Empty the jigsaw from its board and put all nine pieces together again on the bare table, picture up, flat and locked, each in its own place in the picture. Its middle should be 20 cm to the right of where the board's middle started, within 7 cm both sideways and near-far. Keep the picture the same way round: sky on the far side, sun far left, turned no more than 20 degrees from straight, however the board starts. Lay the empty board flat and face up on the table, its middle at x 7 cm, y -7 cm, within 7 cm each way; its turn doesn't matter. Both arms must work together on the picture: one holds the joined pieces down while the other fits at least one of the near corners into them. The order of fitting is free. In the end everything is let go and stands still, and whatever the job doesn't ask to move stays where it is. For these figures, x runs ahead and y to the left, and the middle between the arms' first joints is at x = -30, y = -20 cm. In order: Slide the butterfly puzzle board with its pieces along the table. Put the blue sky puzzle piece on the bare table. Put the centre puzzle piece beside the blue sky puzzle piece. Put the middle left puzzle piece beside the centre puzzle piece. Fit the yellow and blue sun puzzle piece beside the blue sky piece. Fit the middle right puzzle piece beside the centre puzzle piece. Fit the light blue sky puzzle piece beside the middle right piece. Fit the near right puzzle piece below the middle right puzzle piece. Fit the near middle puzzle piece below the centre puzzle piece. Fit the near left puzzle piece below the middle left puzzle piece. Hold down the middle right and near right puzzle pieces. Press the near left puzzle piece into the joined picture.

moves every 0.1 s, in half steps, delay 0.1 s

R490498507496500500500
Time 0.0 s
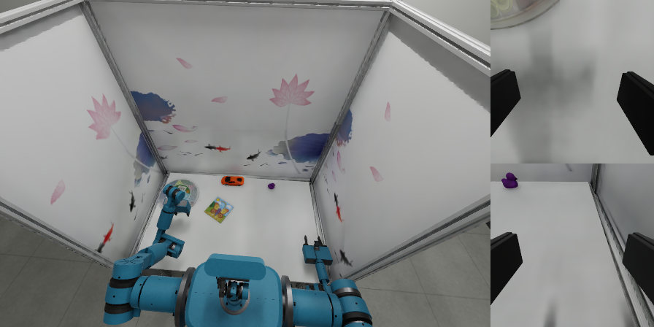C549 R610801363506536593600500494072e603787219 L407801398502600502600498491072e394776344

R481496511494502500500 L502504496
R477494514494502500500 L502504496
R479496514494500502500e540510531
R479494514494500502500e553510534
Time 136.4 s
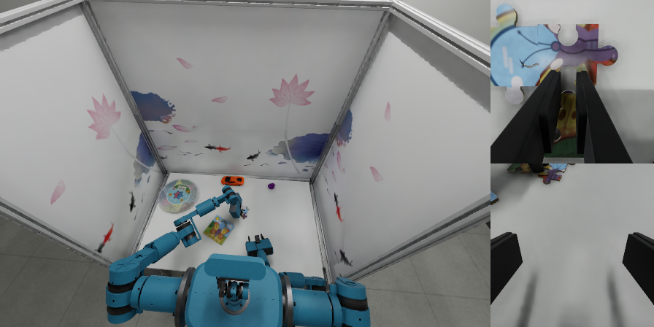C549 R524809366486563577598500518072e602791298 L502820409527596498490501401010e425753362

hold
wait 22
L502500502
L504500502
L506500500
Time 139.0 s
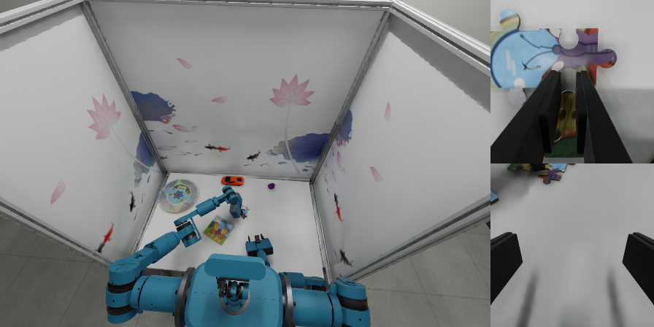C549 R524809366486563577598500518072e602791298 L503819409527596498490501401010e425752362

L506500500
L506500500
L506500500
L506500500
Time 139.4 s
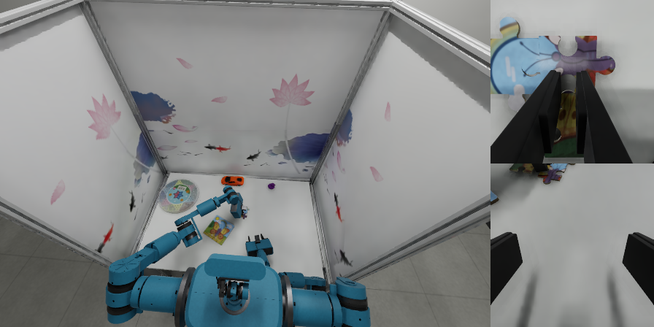C549 R524809366486563577598500518072e602791298 L504819409527596498489501401010e426752362

L506500502
L506500502
L504500500
L504500500
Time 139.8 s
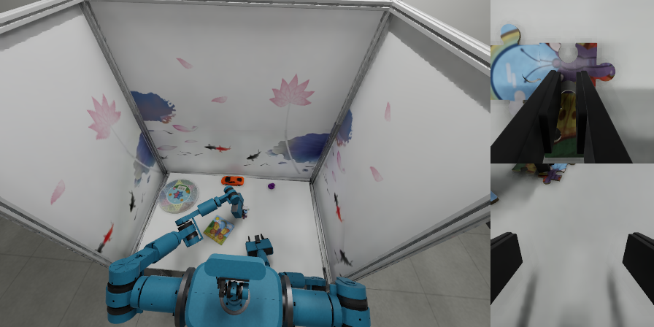C549 R524809366486563577598500518072e602791298 L505819409527596498490501401010e427751362

L506500500
L506500500
L506500502
hold
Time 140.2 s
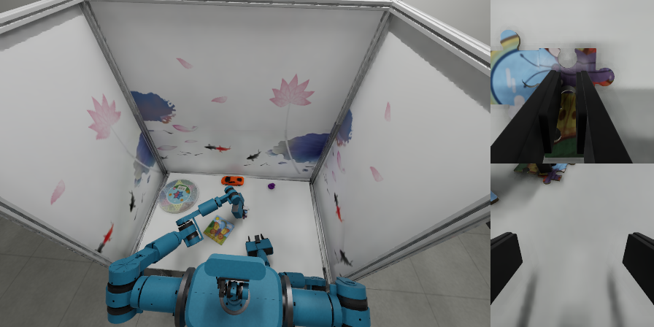C549 R524809366486563577598500518072e602791298 L506820409527596498490501401010e428751362

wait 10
L498500500
hold
hold
hold
hold
L502500500
L504498500
hold
hold
hold
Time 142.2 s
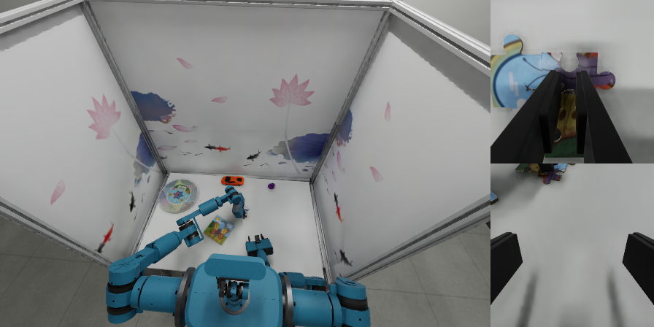C549 R524809366486563577598500518072e602791298 L506819409527596498489501401010e429751362

hold
L500502500
L498504500
L496504498
L496504500
L498504500
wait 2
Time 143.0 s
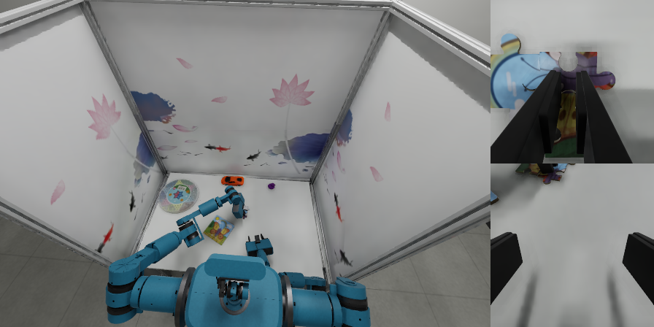C549 R524809366486563577598500518072e602791298 L506820409528596498489501401010e429751361

hold
hold
L500500500502500500508
L500500500502500500508
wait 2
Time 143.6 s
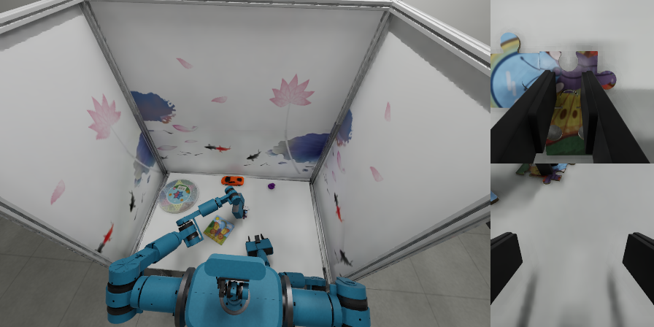C549 R524809366486563577598500518072e602791298 L506820409528596498489501401018e428751361

hold
hold
L500488500500500500540
L500476500500500500540
L502472502500500500528
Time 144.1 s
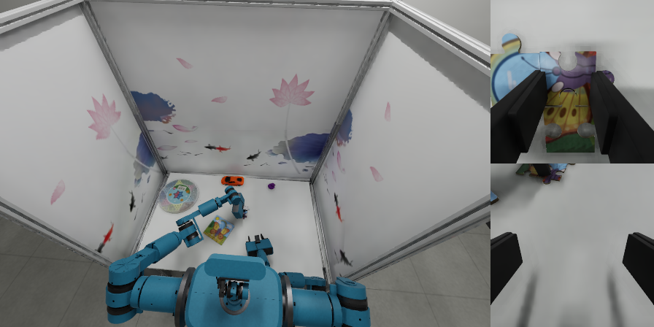C549 R524809366486563577598500518072e602791298 L506818409527596499489502401046e428751362

L502476502500500500513
L500488500
L500496500
hold
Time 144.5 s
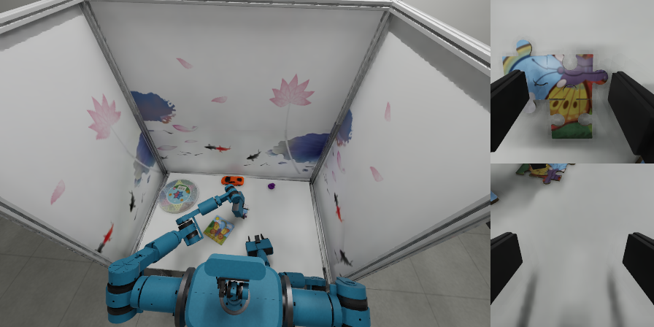C549 R524809366486563577598500518072e602791298 L506815409527596499489502401059e428750362

hold
L488498497500492498484
L477496494500486498484
L475498492500486498493
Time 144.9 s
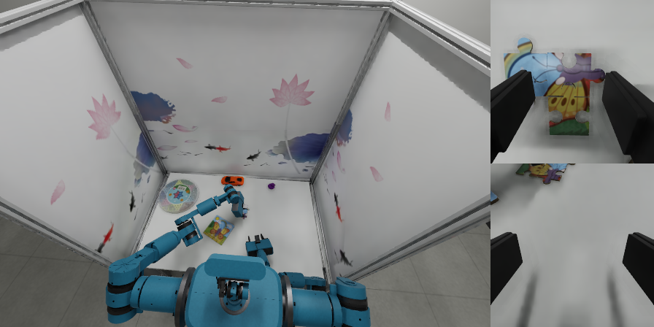C549 R524809366486563577598500518072e602791298 L504814408529596500496501400045e424753362

L475498490502484498500
L484500495502490500500
L486500495500492500500
L477498492500486498500
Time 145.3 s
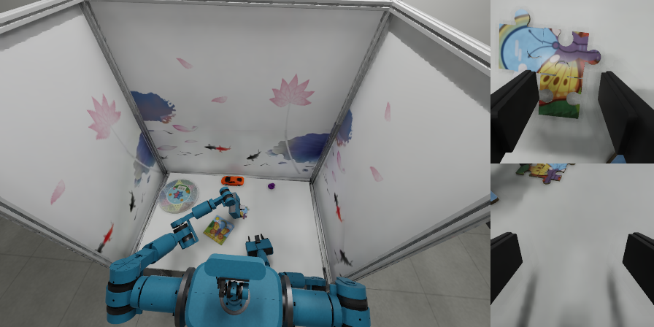C549 R524809366486563577598500518072e602791298 L499813407529596504506502400044e418758360

L473498492500484498500
L475500492500486500500
L475500492502486498500
L475500492502484498500
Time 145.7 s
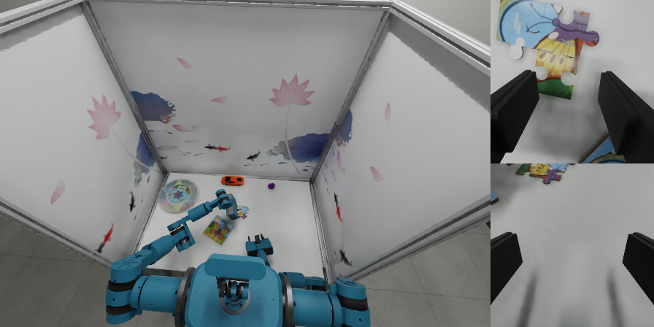C549 R524809366486563577598500518072e602791298 L495813405530595507516502401044e414762357

L473502490500482498500e486530477
L475500492500484498500e488528477
L477500492500486498500
L475500490500484498500
